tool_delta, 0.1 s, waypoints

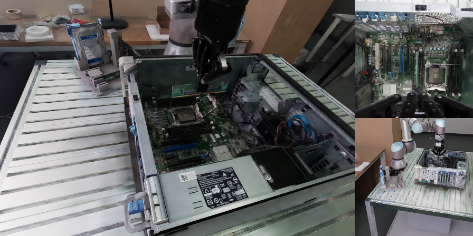R 81 222 316, 2 100 -1, -29 1 96, 2. Camera 417, 9 72 69, 99 -13 0

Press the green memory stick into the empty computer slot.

R499498598500500495498
